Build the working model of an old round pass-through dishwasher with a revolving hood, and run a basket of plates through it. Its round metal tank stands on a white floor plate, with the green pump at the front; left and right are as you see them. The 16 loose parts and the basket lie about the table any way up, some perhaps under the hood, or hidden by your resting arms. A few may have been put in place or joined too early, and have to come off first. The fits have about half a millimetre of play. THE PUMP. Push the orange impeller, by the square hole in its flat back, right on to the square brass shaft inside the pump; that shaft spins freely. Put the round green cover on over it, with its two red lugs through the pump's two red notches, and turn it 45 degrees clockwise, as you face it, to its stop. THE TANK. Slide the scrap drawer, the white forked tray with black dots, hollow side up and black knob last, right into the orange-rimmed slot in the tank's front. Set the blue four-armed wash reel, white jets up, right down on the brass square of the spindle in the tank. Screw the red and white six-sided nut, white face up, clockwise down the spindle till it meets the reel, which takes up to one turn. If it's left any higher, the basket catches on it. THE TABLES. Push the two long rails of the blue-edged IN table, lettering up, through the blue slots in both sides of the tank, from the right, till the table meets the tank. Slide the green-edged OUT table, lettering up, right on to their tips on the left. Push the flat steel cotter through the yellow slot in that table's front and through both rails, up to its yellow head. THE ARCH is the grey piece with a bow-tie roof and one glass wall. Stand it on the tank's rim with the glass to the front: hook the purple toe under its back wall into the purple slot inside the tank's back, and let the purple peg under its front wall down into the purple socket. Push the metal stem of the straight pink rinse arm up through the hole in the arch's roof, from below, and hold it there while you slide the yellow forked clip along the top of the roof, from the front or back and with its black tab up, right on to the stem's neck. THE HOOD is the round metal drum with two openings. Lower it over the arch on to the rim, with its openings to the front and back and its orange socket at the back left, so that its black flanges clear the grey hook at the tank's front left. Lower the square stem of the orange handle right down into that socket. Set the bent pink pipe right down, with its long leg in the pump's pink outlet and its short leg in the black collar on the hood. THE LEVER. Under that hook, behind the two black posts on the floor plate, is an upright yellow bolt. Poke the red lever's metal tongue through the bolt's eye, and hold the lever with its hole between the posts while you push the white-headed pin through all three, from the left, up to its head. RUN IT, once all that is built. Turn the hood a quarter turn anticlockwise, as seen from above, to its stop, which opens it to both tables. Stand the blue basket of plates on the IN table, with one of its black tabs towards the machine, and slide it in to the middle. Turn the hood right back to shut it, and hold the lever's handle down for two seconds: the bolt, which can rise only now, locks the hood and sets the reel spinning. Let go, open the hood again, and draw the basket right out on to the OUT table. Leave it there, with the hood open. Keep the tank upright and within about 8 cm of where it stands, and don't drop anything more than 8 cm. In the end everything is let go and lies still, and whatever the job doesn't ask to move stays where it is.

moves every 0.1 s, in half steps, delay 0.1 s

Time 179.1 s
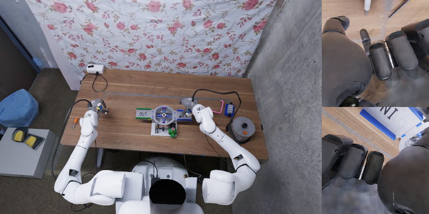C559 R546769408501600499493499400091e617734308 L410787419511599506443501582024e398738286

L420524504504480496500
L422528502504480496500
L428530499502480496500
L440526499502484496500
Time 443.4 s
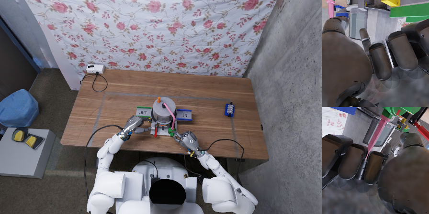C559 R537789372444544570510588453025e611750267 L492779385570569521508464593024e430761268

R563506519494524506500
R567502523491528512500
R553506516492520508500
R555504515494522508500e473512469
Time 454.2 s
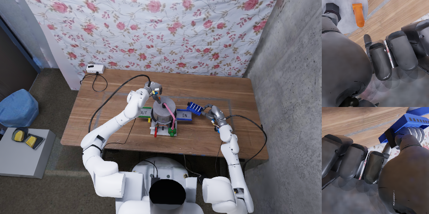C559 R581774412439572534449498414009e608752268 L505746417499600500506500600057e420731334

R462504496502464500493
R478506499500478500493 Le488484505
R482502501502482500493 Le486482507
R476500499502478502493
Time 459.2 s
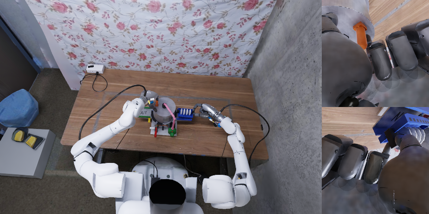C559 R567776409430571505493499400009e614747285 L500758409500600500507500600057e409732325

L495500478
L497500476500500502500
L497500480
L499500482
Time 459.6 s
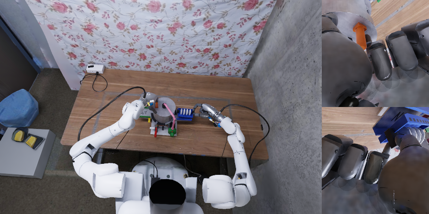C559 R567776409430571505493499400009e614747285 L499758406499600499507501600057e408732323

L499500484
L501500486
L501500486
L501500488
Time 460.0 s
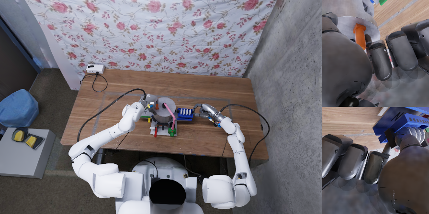C559 R567776409430571505493499400009e614747285 L499758403499600499507501600057e407732322

L502500492
hold
hold
hold
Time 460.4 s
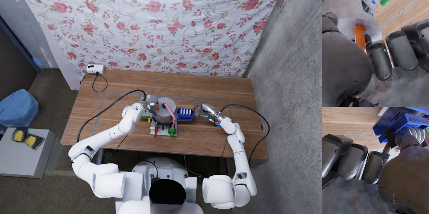C559 R567776409430571505493499400009e614747285 L499758401499600499507501600057e407732321

hold
L502500492
L505500484502498500500
L505500486
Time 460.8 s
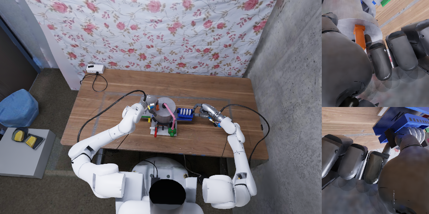C559 R567776409430571505493499400009e614747285 L499758400499600500506500600057e407732321

L507502486
L507500488
L509500488
L508500492
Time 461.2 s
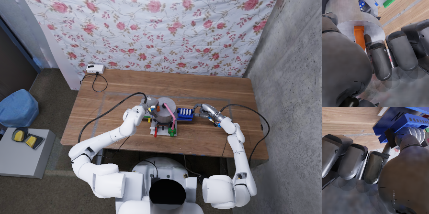C559 R567776409430571505493499400009e614747285 L500758398499600500505500600057e407733321

L506500496
L502498502
L498498508
L496498510
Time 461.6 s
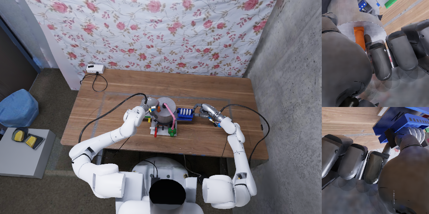C559 R567776409430571505493499400009e614747285 L501758397499600500506500600057e407733321

L496498508
L496496506
L498496506
L498496504
L498496504
L498496504
L498496504
L498496504
L500498504
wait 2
L506498498
L510498494500502498500
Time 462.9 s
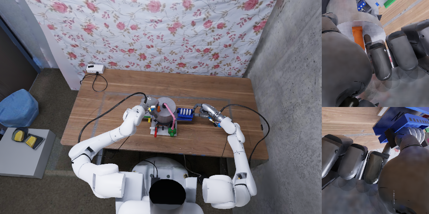C559 R567776409430571505493499400009e614747285 L500758398499600500506500600057e407733321

L508498492
L506498494
L508500494
L504500498
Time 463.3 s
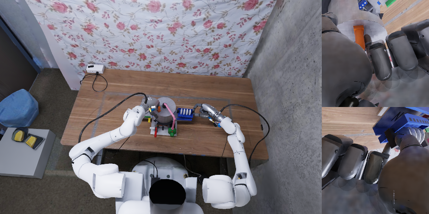C559 R567776409430571505493499400009e614747285 L501758397500600500506500600057e407733321

L498500504
L494500508
L494500508
L496500504
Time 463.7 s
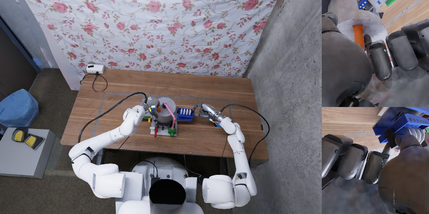C559 R567776409430571505493499400009e614747285 L501758398500600500507500600057e407733321

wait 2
R496500500
R492500500500498500493
R492500500
R494502498
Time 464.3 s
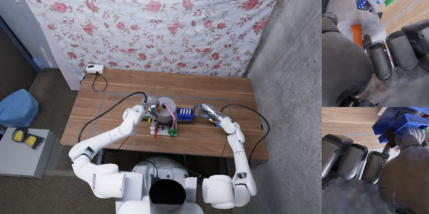C559 R566776409430571505493500400009e614747285 L501758398500600500507500600057e407733321

R498502498
R498502498
R498502498
R498502498
R498502498
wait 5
R498508500502498498493
R496514500
R498510502
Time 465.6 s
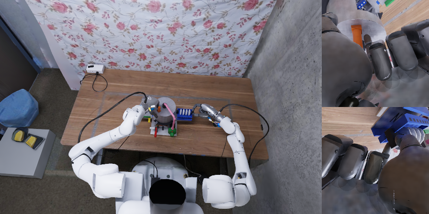C559 R565777409430571504494500400009e613747285 L501758398500600500507500600057e407733321

R500506502
R502506504
R502510504
R502508504
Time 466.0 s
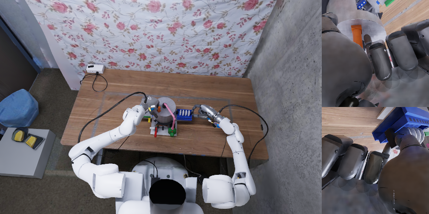C559 R565779409430572504494500400009e613748286 L501758398500600500507500600057e407733321

R502504502
hold
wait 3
R502504504
R502508504
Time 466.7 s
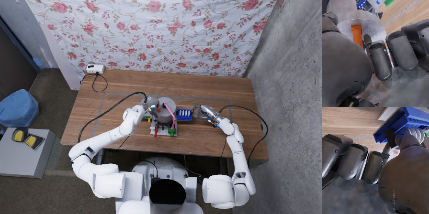C559 R565780409430572504494500400009e613748286 L501758398500600500507500600057e407733321

R500510502
R500510500
R500506500
hold
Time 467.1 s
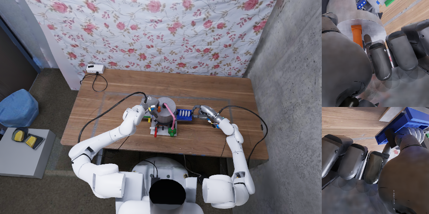C559 R566782409430571504494501400009e612748286 L501758398500600500507500600057e407733321

hold
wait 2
R490502500
R482500503
R484500501
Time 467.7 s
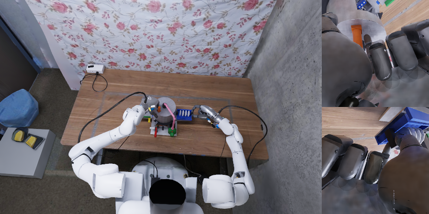C559 R565782410430571505494501400009e612748287 L501758398500600500507500600057e407733321

R484500499
R484500499
R482500499
R484500499
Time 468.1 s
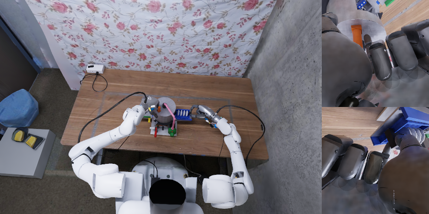C559 R562782410430572504494501400009e611749286 L501758398500600500507500600057e407733321

R484500499
R484500499
R488500499
R492502498
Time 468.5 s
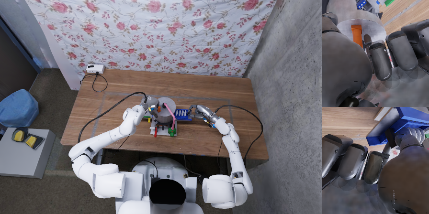C559 R559782410430572504494501400009e610750286 L501758398500600500507500600057e407733321

hold
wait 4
R488500501
R476500503
R482500503
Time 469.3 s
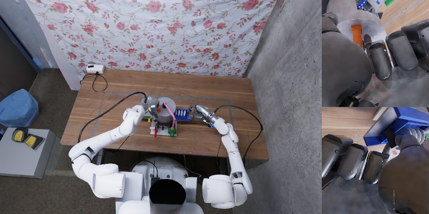C559 R557782410430572505494501400009e610750286 L501758398500600500507500600057e407733321

R484500501
R482500501500500498493
R480500501
R488502501
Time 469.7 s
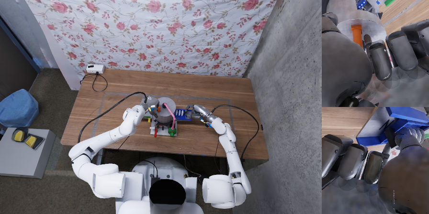C559 R554782411431572504494501400009e609751286 L501758398500600500507500600057e407733321

R492502498
R488502499
R484502499
R484502499
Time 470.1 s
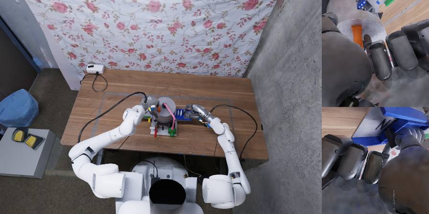C559 R551782411431572505494501400009e608751286 L501758398500600500507500600057e407733321

R490502498
hold
hold
hold
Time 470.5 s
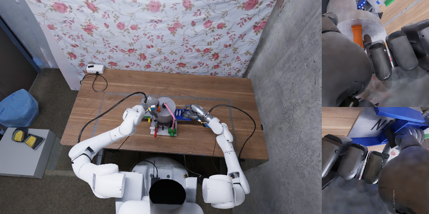C559 R550782411431572505494501400009e607752286 L501758398500600500507500600057e407733321

R482502501
R462502504
R450502504
R450502502
R452502502
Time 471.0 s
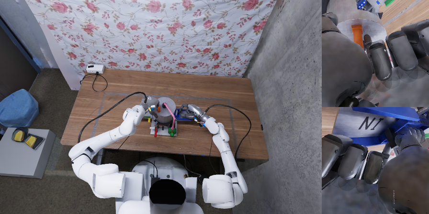C559 R543782411431572505494501400009e605753287 L501758398500600500507500600057e407733321

R456504502
R470504501
R500500500
R500500500
